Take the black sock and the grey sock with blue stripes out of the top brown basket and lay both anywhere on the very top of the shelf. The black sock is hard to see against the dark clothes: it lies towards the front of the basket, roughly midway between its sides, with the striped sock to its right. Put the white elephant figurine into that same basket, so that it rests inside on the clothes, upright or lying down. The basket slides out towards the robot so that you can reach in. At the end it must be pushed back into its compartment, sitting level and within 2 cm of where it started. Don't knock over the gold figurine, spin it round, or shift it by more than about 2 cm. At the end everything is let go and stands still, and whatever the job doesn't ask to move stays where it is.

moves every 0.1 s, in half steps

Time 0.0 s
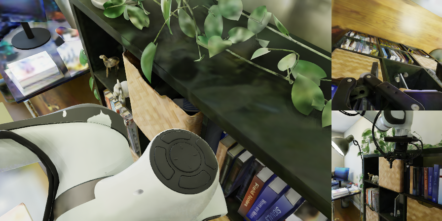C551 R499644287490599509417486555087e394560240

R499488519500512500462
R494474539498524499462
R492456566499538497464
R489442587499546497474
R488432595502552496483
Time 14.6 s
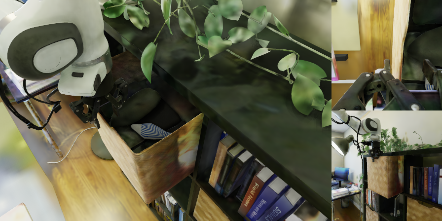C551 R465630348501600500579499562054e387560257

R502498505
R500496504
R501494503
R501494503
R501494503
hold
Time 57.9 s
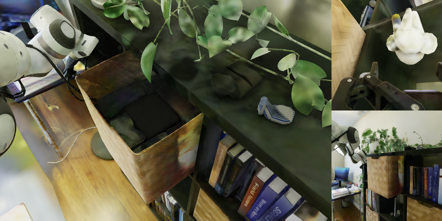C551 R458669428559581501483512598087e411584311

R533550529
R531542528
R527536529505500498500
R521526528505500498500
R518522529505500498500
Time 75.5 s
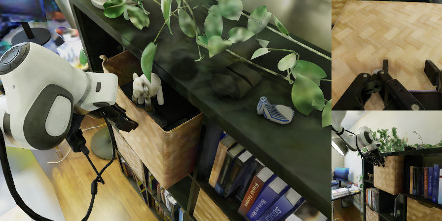C551 R479641359542585531439502579059e397561237

R581490569
R569492562
R551492548
R544492540
R539492536
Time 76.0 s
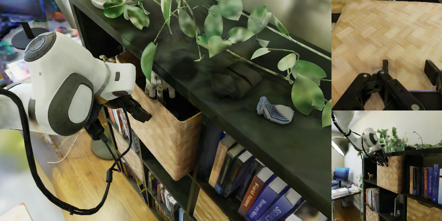C551 R487640365542585531439502579059e401559246

R536492533506498500500
R534490532
R534490532
R534490532
R533490529
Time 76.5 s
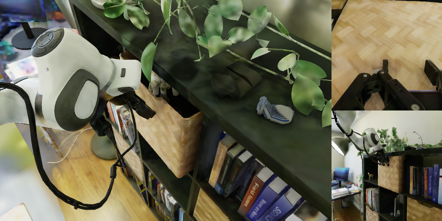C551 R490639367542585531439501579059e403559249

R530490528
R525490524
R522492520
R519490517
R500500500500500500500
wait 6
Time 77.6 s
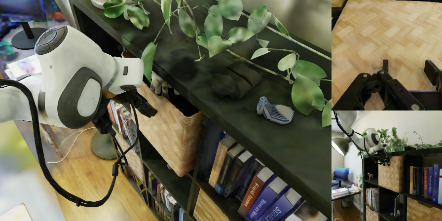C551 R491639368542585531439501579059e403559250

hold
hold
hold
hold
hold
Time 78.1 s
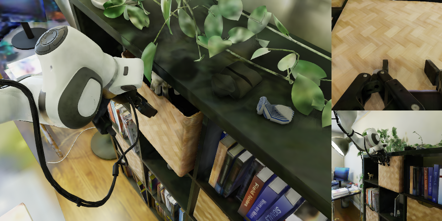C551 R491639368542585531439501579059e403559250

R484490487
R469484476
R451456462
R436432451
R429408448
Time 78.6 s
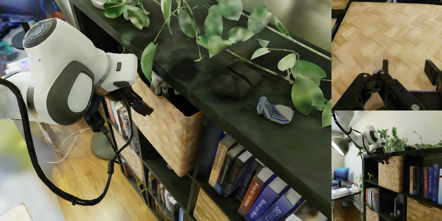C551 R487634366542586530439502580059e401560245

R429396448
R437406454
R447418462
R463450475
R474476489
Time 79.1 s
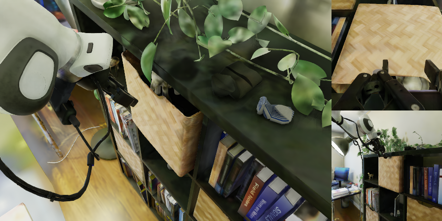C551 R480618359543585530440502580059e396562233

R482494497
R485502500
R484504502
R484504502
R486502503
R491502501
